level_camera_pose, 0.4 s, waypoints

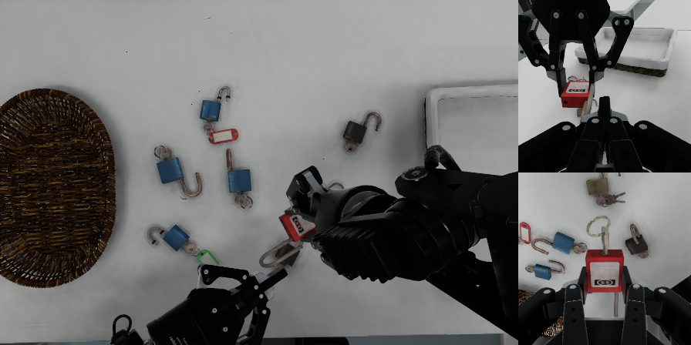R 43 578 1, -34 94 1, 47 17 -87, 38. L 10 558 -66, 81 31 51, 48 16 -86, 0. Camera 703, -2 99 12, 100 2 0
R511644250466594501547517413038 L502640234581531551548516414000

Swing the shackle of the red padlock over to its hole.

R511644250466594501547517413000 L497638243580531551548517414000
